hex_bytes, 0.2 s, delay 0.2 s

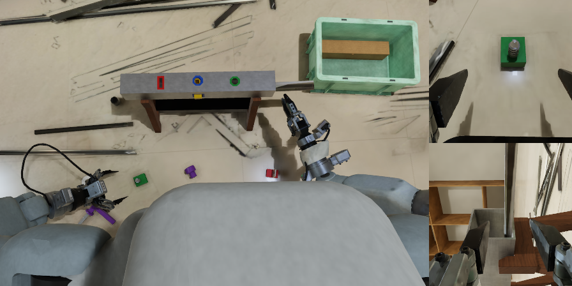R 209 967 289, -42 0 91, 4 100 2, 44. L -309 1133 44, 64 71 28, 40 0 -92, 89. Camera 1196, 0 99 16, 100 0 0

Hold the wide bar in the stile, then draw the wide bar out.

7EA7FF88C8037FA7F49087FB8047FD7FB7F48071E4
